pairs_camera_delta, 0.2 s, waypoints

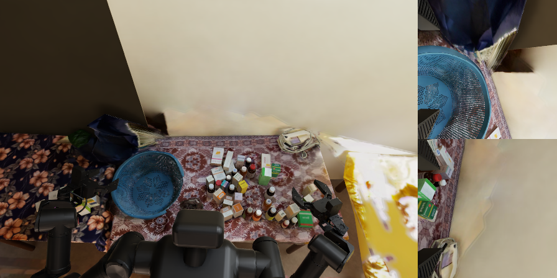R 426 199 1113, -32 -62 72, 94 -28 18, 108. L -468 169 1161, 34 -27 90, 90 37 -23, 108. Camera 1305, 1 -57 -82

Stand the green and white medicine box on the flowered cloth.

R: position x=-6 y=-2 z=+11 rotation rx=-2.2 ry=+1.9 rz=+1.7
